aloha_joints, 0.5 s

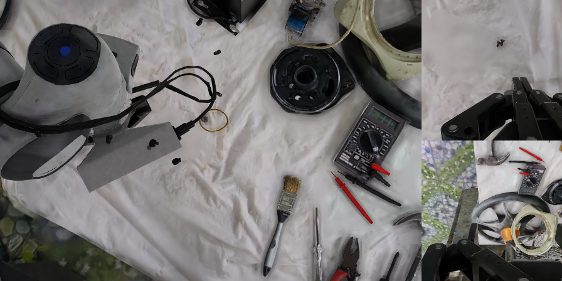R joints -2 -62 -8 -161 -4 126 -8, 345 -333 386, 44 0 -90, -1 100 0, 88. L joints -31 -1 13 -162 2 160 -74, 344 172 58, -2 1 -100, -81 59 2, 4. Camera 250 -46 886, 18 9 -98, 46 -89 0
[-0.535, -0.017, 0.230, -2.827, 0.030, 2.789, -1.293, 0.04, -0.044, -1.084, -0.141, -2.813, -0.069, 2.193, -0.132, 1.00]

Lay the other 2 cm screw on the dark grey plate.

[-0.461, -0.038, 0.330, -2.864, 0.057, 2.826, -0.690, 0.00, -0.044, -1.084, -0.141, -2.813, -0.069, 2.193, -0.132, 1.00]
